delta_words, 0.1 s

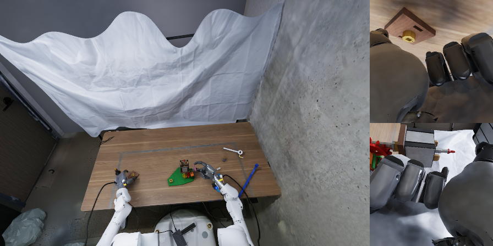R 47 1067 542, -95 -30 -11, 24 -44 -86, 56, tips -76 -133 221, -76 -201 222, -31 -144 124, -10 -148 121, 4 -149 111. L -465 1278 583, 25 87 42, -87 0 50, 78, tips -63 118 229, -63 210 229, -23 143 133, -4 147 129, 11 154 118. Camera 1311, -2 75 67, 100 3 0

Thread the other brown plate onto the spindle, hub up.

R tipaway 0 open 3t500500500i500500500m500500500r500500500l500500500 L right 3 down 13 away 1 tipaway 0 open 2t500501500i500500500m500500500l500500500
